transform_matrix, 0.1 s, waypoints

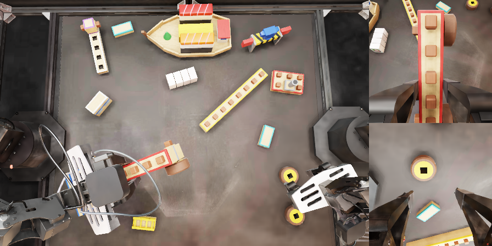R -105 -279 97, 0 4 -100, -42 90 4, 58. L -65 124 222, 25 -58 -77, -93 -36 -3, 31. Camera -29 15 697, 13 0 -99, -1 -100 0
right matrix: -0.905 -0.424 -0.002 -0.105 -0.424 0.905 0.041 -0.279 -0.015 0.038 -0.999 0.097; gripper: 0.058
left matrix: 0.261 -0.934 0.246 -0.065 -0.728 -0.357 -0.585 0.124 0.634 -0.027 -0.773 0.222; gripper: 0.031

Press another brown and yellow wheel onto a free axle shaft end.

right matrix: -0.910 -0.414 0.000 -0.102 -0.414 0.910 0.006 -0.290 -0.002 0.005 -1.000 0.067; gripper: 0.059
left matrix: 0.080 -0.952 0.294 -0.063 -0.781 -0.243 -0.575 0.124 0.619 -0.184 -0.763 0.224; gripper: 0.000
